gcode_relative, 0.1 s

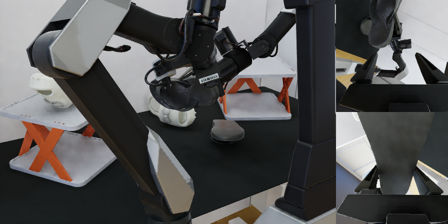R 285 86 224, -3 94 -34, -32 -33 -89, 78. L 181 120 330, 70 -59 -40, 52 2 86, 95. Camera -490 621 553, 79 -48 -38, -52 -85 -1

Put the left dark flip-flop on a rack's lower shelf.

T1 G91 G1 X-1.0 Y-0.8 Z5.1 A2.2 B1.7 C-0.8 S37.3
T2 G91 G1 X0.5 Y0.5 Z0.7
